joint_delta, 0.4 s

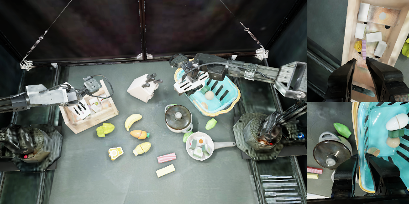R joints -32 -1 22 1 69 28, 167 -182 123, -1 0 -100, 50 -87 0, 13. L joints 23 -20 48 20 56 -25, 150 274 101, 32 0 -95, -76 -60 -25, 17. Camera -252 -10 973, 42 -2 -91, -5 -100 0

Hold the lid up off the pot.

R483496512497499482523 L513449397456630592499
